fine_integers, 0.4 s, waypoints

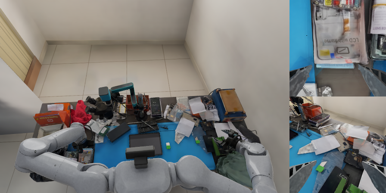R 257 -504 164, 72 40 -58, 50 -87 2, 82. L 289 379 32, -8 0 -100, 3 100 0, 83. Camera -127 -9 1244, 56 -4 -83, -8 -100 -1
25683,-50442,16396,-25184,-6903,-13164,8195,28877,37945,3240,-421,-30647,-56,8260

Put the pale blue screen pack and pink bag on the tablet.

25683,-50442,16396,-25184,-6903,-13164,8195,28633,38026,1914,-420,-30594,-100,8260
